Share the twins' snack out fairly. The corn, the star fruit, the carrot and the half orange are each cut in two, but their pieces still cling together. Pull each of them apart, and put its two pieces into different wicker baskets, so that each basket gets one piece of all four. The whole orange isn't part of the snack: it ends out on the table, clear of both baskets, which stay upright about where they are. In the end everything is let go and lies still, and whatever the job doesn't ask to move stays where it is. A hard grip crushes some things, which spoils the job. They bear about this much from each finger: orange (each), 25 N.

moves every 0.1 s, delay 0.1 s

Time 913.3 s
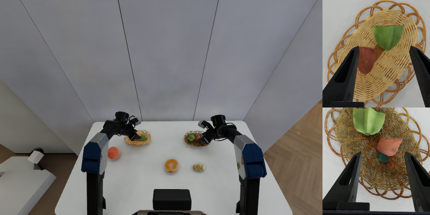C546 R559696374455581538564500577061 L465694377550580533555500416062

R502496467502485506500 L569499461501514495500
R502501468501485505500 L567499463502514496500
R502502468501485505500 L568497462503515496500
R501502468501485506500 L568498462502514495500
R501500468501485506500 L568500462502514495500
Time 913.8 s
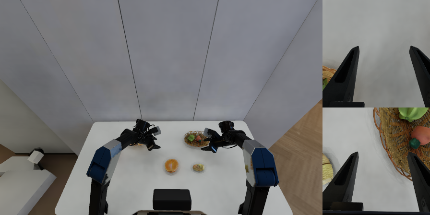C546 R559696358438575525539502592062 L497695360562575522536498407062

R501501469501485505500 L567501462502514496500
R501501469501485505500 L567502462501514496500
R501501468501485506500 L568505462501515496500
R501501468501485506500 L568504463502514496500
R501501472500487505500 L562504466501513496500
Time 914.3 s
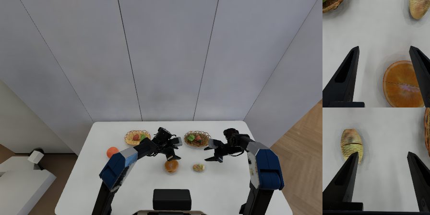C546 R560697342427568508511500599062 L527695343571570509514499401062

R500500475500489505500 L555505469501512497500
R500500483500493504500 L538505478500508498500
R500500489500496502500 L526505484500505499500
R500499495 L512503491
R500499498 L505501495
